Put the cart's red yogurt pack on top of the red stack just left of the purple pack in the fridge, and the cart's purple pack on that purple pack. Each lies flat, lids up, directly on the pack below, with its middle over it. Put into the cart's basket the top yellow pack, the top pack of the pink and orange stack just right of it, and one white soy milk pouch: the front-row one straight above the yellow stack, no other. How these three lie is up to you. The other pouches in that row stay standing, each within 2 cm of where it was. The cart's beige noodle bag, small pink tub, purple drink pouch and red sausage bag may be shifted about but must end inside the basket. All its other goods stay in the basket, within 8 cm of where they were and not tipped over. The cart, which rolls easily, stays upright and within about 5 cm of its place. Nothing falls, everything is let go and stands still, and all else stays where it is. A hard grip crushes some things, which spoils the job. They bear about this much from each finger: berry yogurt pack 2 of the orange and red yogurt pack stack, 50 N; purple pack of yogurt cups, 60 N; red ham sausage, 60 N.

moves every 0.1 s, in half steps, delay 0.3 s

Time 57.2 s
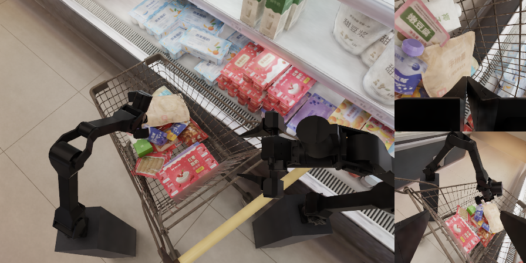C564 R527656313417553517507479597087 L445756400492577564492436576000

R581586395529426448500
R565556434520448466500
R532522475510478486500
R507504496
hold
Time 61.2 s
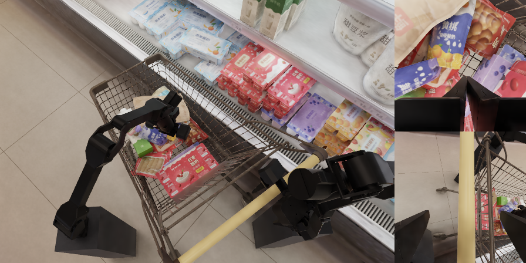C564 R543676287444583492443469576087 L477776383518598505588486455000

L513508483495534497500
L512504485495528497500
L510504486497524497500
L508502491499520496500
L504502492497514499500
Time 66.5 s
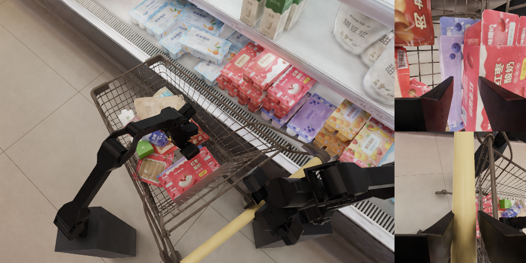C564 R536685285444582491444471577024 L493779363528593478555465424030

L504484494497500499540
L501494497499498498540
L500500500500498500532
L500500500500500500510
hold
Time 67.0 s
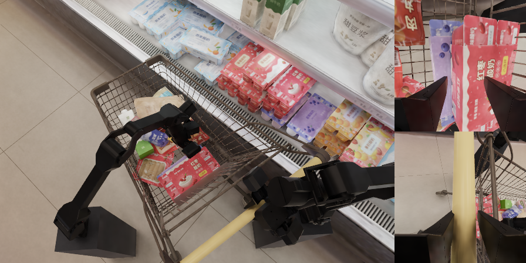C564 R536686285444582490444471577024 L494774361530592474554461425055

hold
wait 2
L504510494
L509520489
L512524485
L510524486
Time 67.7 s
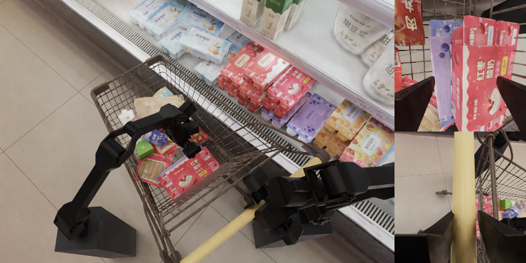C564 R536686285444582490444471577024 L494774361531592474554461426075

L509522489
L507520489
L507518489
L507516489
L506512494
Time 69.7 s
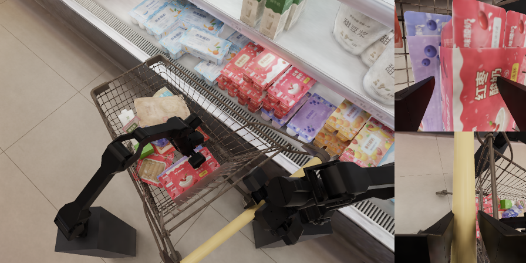C564 R536686285444582490444471577024 L500785355532591475554461426075

L504508486
L501510489
L499508492
L499508492
L499508492
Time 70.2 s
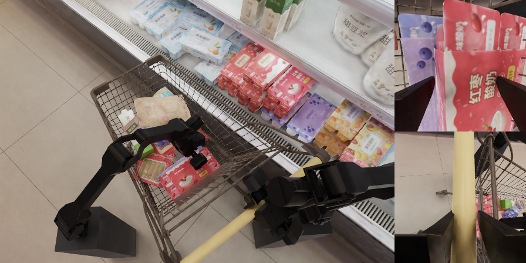C564 R536686285444582490444471577024 L501785354532592476554461426075

L497508492
L497508492
L497508492
L497508492
L499508490
L502508487
L505508484
L504508486
L499508490
L497508492
L497508492
L497508492
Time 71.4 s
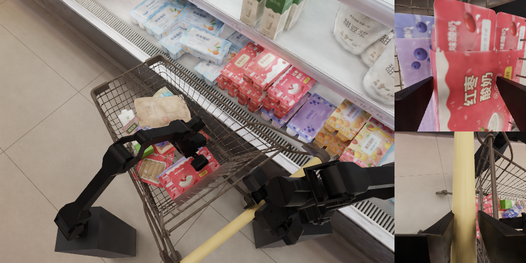C564 R536686285444582490444471577024 L502785353532592476554461425075

L497508492
L498508494
L497508492
L498508494
L501508489
L502506487
L503508484
L503508484
L502506487
L502508487
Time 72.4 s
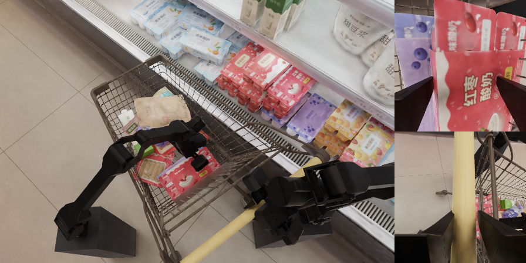C564 R536686285444582490444471577024 L502785353532592477555462425075

L502508487
L501508489
L501508489
L502508487
L502508487
L500508487
L504500486
L504490482
L506484481496502499500
L508484480
L507478483
L507476483
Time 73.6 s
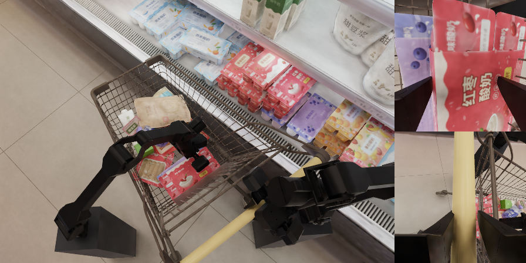C564 R536686285444582490444471577024 L502785352531592478555464425077

L506476487
L506476487
L508472487
L510470486
L510470486
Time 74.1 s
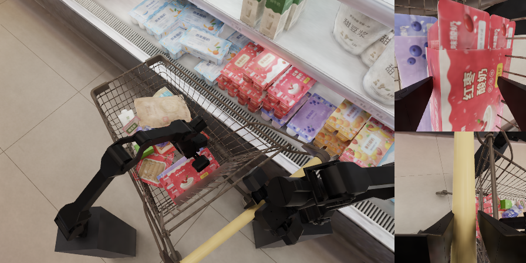C564 R536686285444582490444471577024 L503780351530592477555463425077

L510472486
L512472485
L512472485
L514472485
L515474480
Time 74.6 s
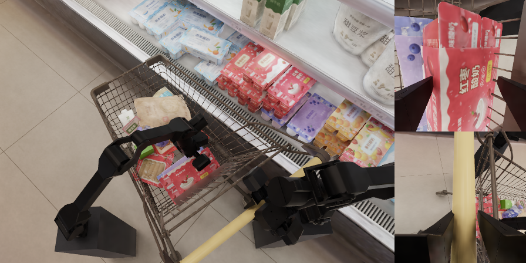C564 R536686285444582490444471577024 L503775350530593477556463426077

L516476478
L517478475
L517478475
L518480473
L520484472
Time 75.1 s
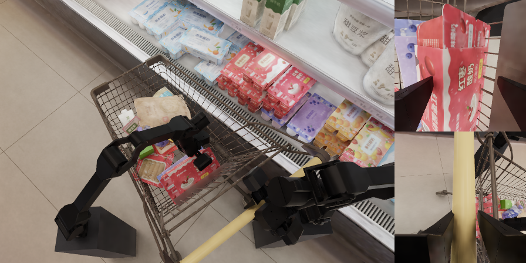C564 R536686285444582490444471577024 L504769348529593477556464426077

L520488472
L517492473495502497500
L513496477
L512498479
L512500479
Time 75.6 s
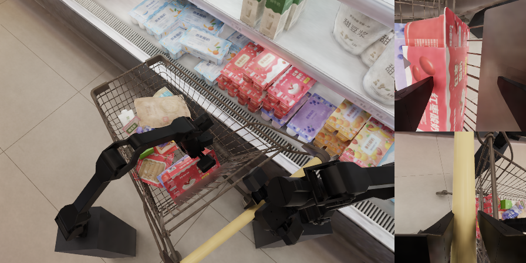C564 R536686285444582490444471577024 L507764345531592477556463426077

L508502480
L506504485
L504506486
L504506488
L504504488497502499500
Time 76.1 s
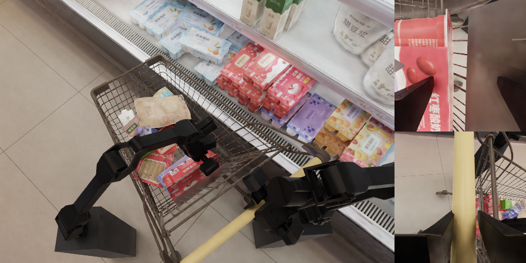C564 R536686285444582490444471577024 L511763341532591475554461426076

L504504488
L502506493
L502504493
L501504491
L504504492
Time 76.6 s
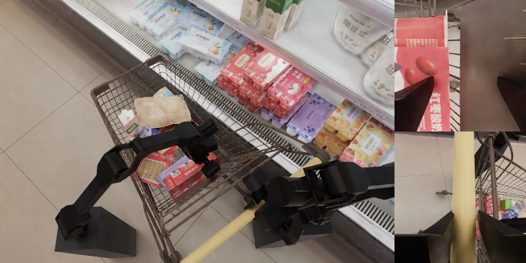C564 R536686285444582490444471577024 L512763338533591474553459426076

L504504492
L506500492
L503500495
hold
hold
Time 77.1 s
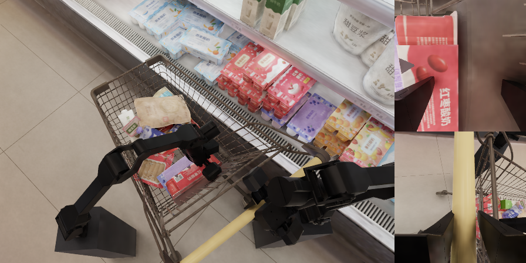C564 R536686285444582490444471577024 L513764337532591473554459426076

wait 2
L492496507503500501500
L481494513503500503500
L476492516505500503500
L474494517505500503500
L476492516505500503500
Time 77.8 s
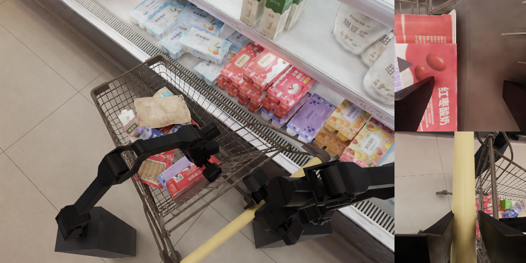C564 R536686285444582490444471577024 L512764337532591474554460426076

L480494515503500503500
R499500503502500499540 L479502513504500505510
R499500503502500499540 L477506514506500504510
R498500501500500500540 L475508514506500504505
R500496500499500503523 L475510514505500503500
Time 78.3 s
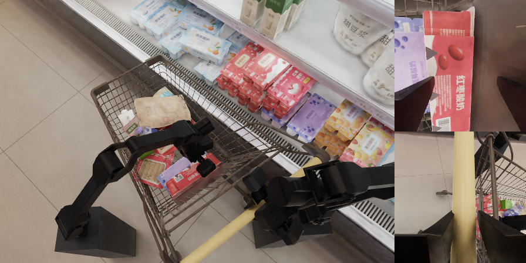C564 R536686285444582490443471577030 L506762341529593477555464425079

R500498500500500500507 L475510514505500503500
L473510515506500504500
L475510513506500504500
L482508510
L493504504
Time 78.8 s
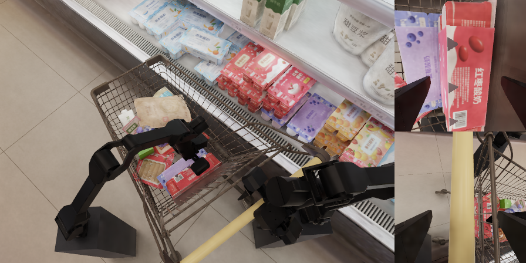C564 R535686286445583491443471577080 L500764344526595481556469423086

hold
R504492501
R511484503
R513482502
R511484503
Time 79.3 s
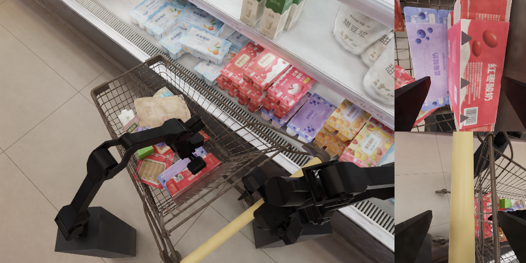C564 R535686286445583491443471577080 L497765346525595483557472423086

R509486503
R509486501
R506490500
R507492502
R507492502
